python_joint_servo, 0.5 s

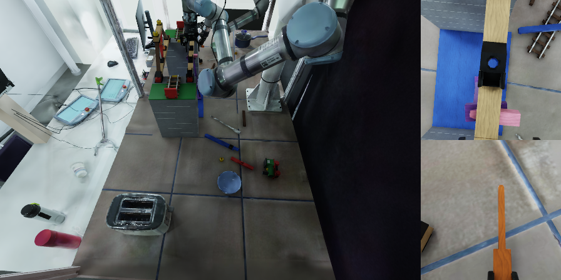R joints 63 -93 89 -51 109 -295, 549 -684 76, 32 -13 -94, -40 -92 0, 20. L joints -50 -162 -91 -51 -123 29, 538 22 411, 0 0 -100, -99 -16 0, 71. Camera 384 1118 1019, 2 -57 -82, -100 -5 1
right.servo_j([1.093, -1.631, 1.557, -0.892, 1.910, -5.145])
right.gripper.move(0.020)
left.servo_j([-0.870, -2.832, -1.588, -0.892, -2.139, 0.509])
left.gripper.move(0.071)

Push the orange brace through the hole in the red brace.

right.servo_j([1.096, -1.632, 1.561, -0.895, 1.911, -5.147])
right.gripper.move(0.000)
left.servo_j([-0.858, -2.807, -1.686, -0.848, -2.045, 0.657])
left.gripper.move(0.072)
